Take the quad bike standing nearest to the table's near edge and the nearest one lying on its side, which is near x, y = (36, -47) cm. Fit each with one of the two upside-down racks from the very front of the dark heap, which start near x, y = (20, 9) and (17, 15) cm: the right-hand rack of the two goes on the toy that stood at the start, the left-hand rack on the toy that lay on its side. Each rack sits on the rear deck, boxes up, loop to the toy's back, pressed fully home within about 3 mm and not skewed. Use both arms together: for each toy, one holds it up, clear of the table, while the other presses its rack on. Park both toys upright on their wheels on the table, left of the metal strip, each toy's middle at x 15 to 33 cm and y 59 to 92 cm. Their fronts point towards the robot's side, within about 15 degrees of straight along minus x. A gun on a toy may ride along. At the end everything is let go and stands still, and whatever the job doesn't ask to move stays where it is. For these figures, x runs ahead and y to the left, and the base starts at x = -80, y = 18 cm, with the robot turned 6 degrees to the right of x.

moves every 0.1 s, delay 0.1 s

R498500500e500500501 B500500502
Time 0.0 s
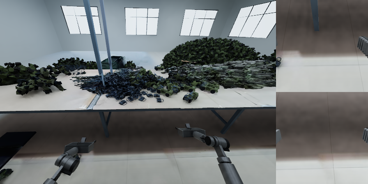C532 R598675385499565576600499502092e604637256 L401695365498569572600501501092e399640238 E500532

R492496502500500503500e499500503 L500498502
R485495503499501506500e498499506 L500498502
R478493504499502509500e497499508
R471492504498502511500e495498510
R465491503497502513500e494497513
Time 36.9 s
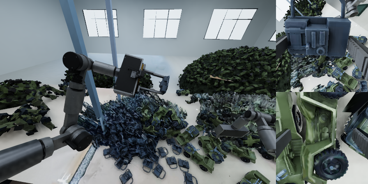C532 R659676355500599510600501492063e644607279 L527545335597523490477565427064e434586309 E500532

R499509501500500500495
R499510501
R500506500
R500505500
R500507500
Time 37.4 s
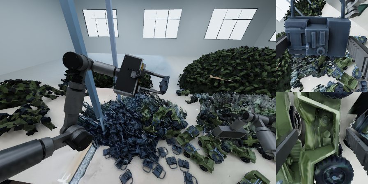C532 R659680355500599511600501492054e643608279 L527545335597523490477565427064e434586309 E500532

R500507500
R500506500
R500505500
R500505500
R500505499
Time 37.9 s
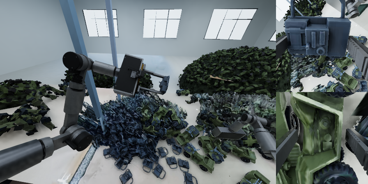C532 R659683355500599511600501492054e643609279 L527545335597523490477565427064e434586309 E500532

R500505499
R500505500
R500504500
R500504500
R500504500
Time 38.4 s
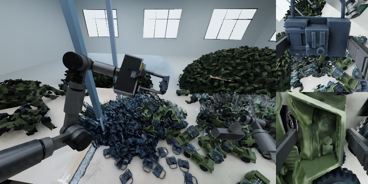C532 R659686355500599511600501492054e642609279 L527545335597523490477565427064e434586309 E500532

R500504500
R500504500
R500504500
R500505500
R500503500
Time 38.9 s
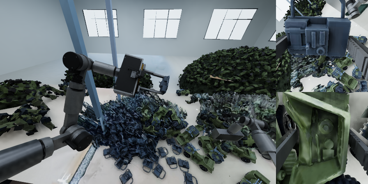C532 R659688355500599511600501492054e641610280 L527545335597523490477565427064e434586309 E500532

hold
hold
hold
hold
R500500499500500500460
R500500500500500500460
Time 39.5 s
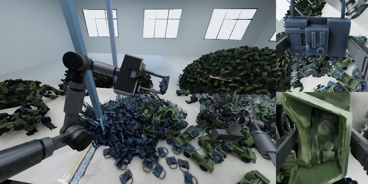C532 R659689355500599510600501492050e641610280 L527545335597523490477565427064e434586309 E500532

R500499500500500500460
R500499500500500500460
R500500500500500500460
hold
R500494500501500501490e502498499
R499477501502500504490e506495498
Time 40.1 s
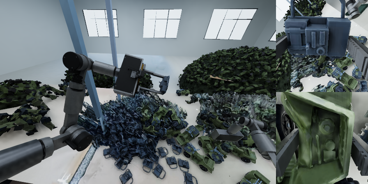C532 R659689355499599511600501492047e642609279 L527545335597523490477565427064e434586309 E500532

R500456501503501508490e510489499
R501435500505500511490e514484498
R503420495506499512490e518481496
R505410488508498512490e519479494
R506406479510496511490e519479492
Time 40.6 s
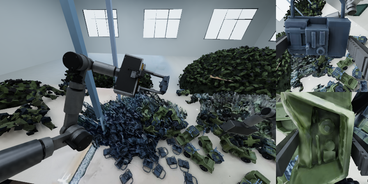C532 R659659354482597518598519494046e648603278 L527545335597523490477565427064e434586309 E500532

R507408471510495509490e519479490
R506417466509495507490e517480491
R505432466508496504490e514483491
R504450471507496503490e511487492
R503471481504497502490e506492495
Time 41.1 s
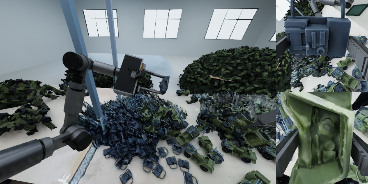C532 R662617338467589531594532506046e656594274 L527545335597523490477565427064e434586309 E500532

R501489493e502497498
R500497499
hold
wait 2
R496501503e498502500
R484506512500500501490e494505505
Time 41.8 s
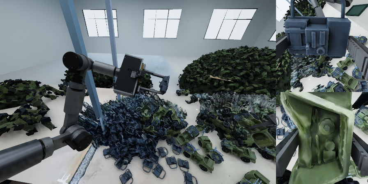C532 R662612335466588532594533509046e657592274 L527545335597523490477565427064e434586309 E500532

R467512524499498504490e488509513
R447517534498497506490e481513520
R428520539497496508490e474516524
R410522540497495510490e468519526
R393521537496494512490e462520527
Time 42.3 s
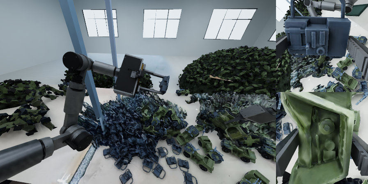C532 R636620350456585528590543511046e648598281 L527545335597523490477565427064e434586309 E500532

R377519529494493513490e456520527
R365515517492493515490e451519525
R358510502490492516490e448518522
R356505486487492516490e446516518
R358498471486492515490e445514514
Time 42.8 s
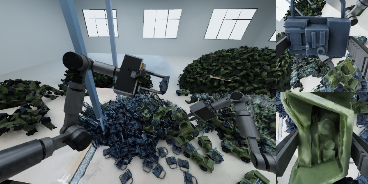C532 R569628359433574509574566511046e624608294 L527545335597523490477565427064e434586309 E500532

R367491459485491514490e446512510
R380487450484491513490e449509507
R395484445484492511490e454507503
R413483445486492508490e460505501
R433484451488493506490e467503500
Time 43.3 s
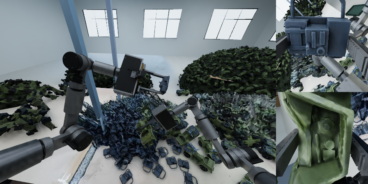C532 R506623336419555480557582498046e599614298 L527545335597523490477565427064e434586309 E500532

R453487462491495504490e476502499
R474492477495497502490e486501499
R490496491e495500499
R498498499
hold
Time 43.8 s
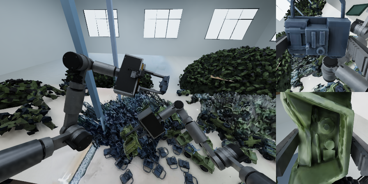C532 R489619322418549469553584492046e590615297 L527545335597523490477565427064e434586309 E500532

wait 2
L499505493501501503490e499499501
L496520473504504510490e497500501
L490540451507507519490e494502502
L481557438510508526490e492503502
L468570435513507530490e491505502
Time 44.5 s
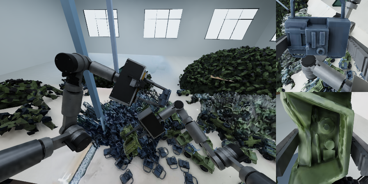C532 R489619322418548469553584492046e590615297 L524557320589542486460564435064e433586309 E500532

L455576441515506531490e491506501
L447572453515504529490e492506501
L446561467515503525490e493505501
L454544479513502519490e495504500
L471525490508501511490e497502500
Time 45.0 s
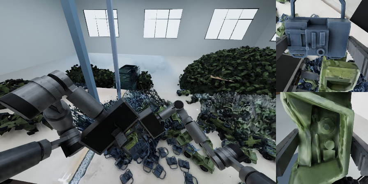C532 R489619322418548469553584492046e590615297 L500592295556583497425548454064e429589310 E500532

L489509497503500504490e498501500
L497501500
hold
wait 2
L499502505499501500490e494503500
L495508516499502499490e480507502
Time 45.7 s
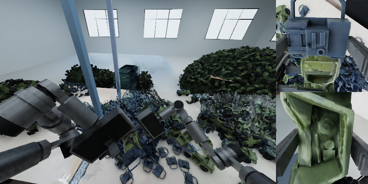C532 R489619322418548469553584492046e590615297 L494596293550587500422545457064e426590310 E500532

L489514529498502499490e464512502
L484516537498501499490e457512501
L483515536499501498490e460510499
L487510525e472507498
L494504511e488503499
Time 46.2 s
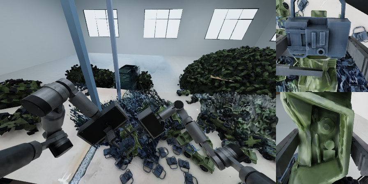C532 R489619322418548469553585492046e590615297 L488603309552585497422546459064e411594310 E500532

L499500502
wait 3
L501500500
L503501499501500500490
L504501499
L504500499501500499490
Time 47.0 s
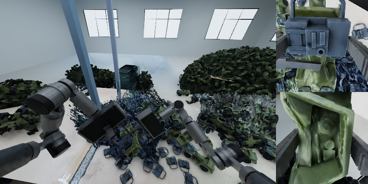C532 R489619322418548469553585492046e590615297 L487604310552585498422547458064e409595310 E500532

L504500499
L504502499501499500490
L503502499
L502502500
L502503501
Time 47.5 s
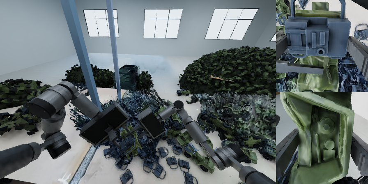C532 R489619322418549469553584492046e590615297 L489605310553585499423548458064e410596310 E500532

L502503501
L502502499
L502501497
L502500498
L501501500
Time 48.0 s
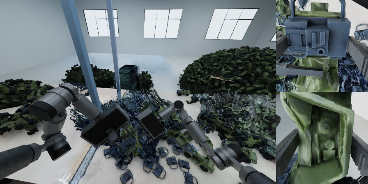C532 R489619322418549469553584492046e590615297 L490606309553585500423548458064e410597309 E500532

L501502501
L502503500
L502503500
L501500500
L500498500
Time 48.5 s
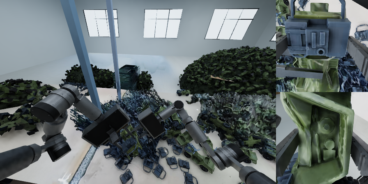C532 R489620322418549469553584493046e590615297 L491607309553585499423548458064e410598309 E500532

L499497500
L498496500
L499498500
hold
hold
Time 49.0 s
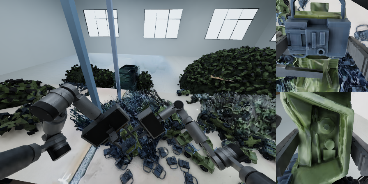C532 R489619322418549469553584492046e590615297 L490607309553585499423548458064e410597309 E500532

hold
L500499500500501500529
L500499500500501500529
L500499500500500500525
L500499500500500500511
hold
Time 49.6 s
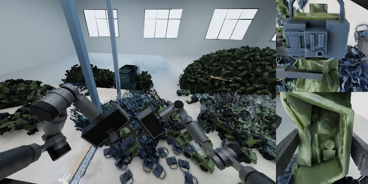C532 R489619322418548469553584492046e590615297 L490607309553585499422548459092e410598309 E500532

hold
L506511503e498507496
L517534508499499499500e495521489
L519539508e494524486
L509521504e496512492
L501504501
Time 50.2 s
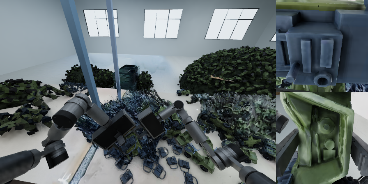C532 R489619322418548469553584492046e590615297 L496617312554584498423548458092e409603306 E500532

L500500500
hold
hold
L500499500501500499460
L500499500501500499460
L500500500500500500460
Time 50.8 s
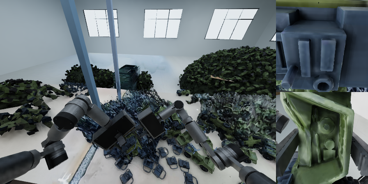C532 R489619322418548469553584492046e590615297 L496618312554584499423549458080e409604305 E500532

L500500500500500500460
L500500500500500500460
L500499500500500500460
R500500500500500500524
R500500500500500500524
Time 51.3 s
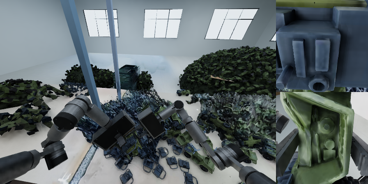C532 R489619322418549469553584492048e590615297 L496618312554584499423549458078e409604305 E500532

R500499500500500500521
R500500500500500500507
hold
hold
R514492505e507496503
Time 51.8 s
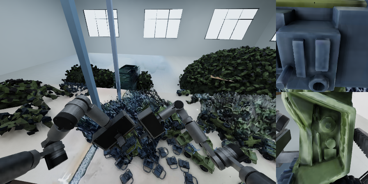C532 R489619322418548469553584492070e590614298 L496618312554584499423549458078e409604305 E500532

R538478514e520488510
R543475516e523486511
R523486509e513492506
R505497502
hold
